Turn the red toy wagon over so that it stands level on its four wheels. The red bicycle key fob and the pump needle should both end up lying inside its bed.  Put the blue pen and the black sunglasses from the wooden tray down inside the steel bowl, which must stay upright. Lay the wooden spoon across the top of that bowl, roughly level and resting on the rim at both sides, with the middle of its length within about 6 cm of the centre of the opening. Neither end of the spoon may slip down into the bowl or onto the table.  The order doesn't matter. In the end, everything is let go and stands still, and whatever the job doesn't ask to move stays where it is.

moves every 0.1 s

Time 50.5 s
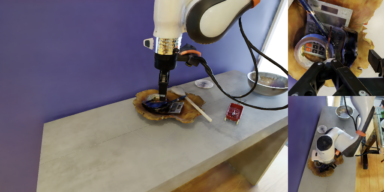C533 R515581374497600503484502401050e624466354

R492514501497506496500
R495514501497504496500
R498514500497503496500
R501514500497502496500
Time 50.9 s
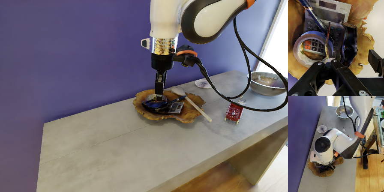C533 R513581374497600502481502402050e623468353

R503514500497502496500
R503513500498502496500
R503513499498502496500
R502511499498501497500
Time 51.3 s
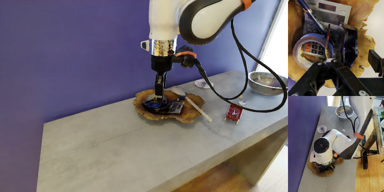C533 R514583374499600501480501402050e622469353

R500508499
R500504500
hold
R500498501
